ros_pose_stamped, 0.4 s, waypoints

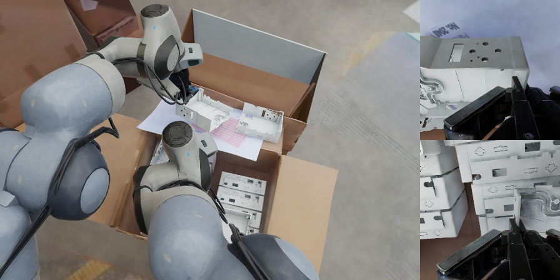R 471 62 197, 8 -3 -100, 23 97 -1, 3. L 688 101 287, -10 -15 -98, 50 85 -18, 3. Camera 151 -24 1148, 42 3 -91, 8 -100 0
right_pose: {position: {x: 0.4706, y: 0.0621, z: 0.1970}, orientation: {x: 0.115, y: 0.993, z: -0.009, w: 0.040}}
right_gripper: {position: 0.0030}
left_pose: {position: {x: 0.6883, y: 0.1006, z: 0.2869}, orientation: {x: -0.263, y: -0.961, z: 0.085, w: 0.028}}
left_gripper: {position: 0.0033}

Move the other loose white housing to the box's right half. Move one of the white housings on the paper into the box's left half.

right_pose: {position: {x: 0.4737, y: 0.0631, z: 0.1948}, orientation: {x: 0.114, y: 0.993, z: -0.010, w: 0.042}}
right_gripper: {position: 0.0000}
left_pose: {position: {x: 0.6792, y: 0.0997, z: 0.2865}, orientation: {x: -0.263, y: -0.960, z: 0.094, w: 0.033}}
left_gripper: {position: 0.0000}
